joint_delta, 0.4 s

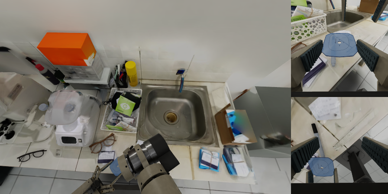R joints 10 98 117 47 -30 57 79, 436 -184 85, 2 0 -100, -74 -67 -2, 75. L joints -82 -115 162 -90 43 50 -27, 411 -86 74, 65 -65 -39, -70 -71 0, 61. Camera 441 -234 729, 47 2 -88, 2 -100 -1

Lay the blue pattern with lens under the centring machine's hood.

R617404479674461455495501 L491506492367522617522493
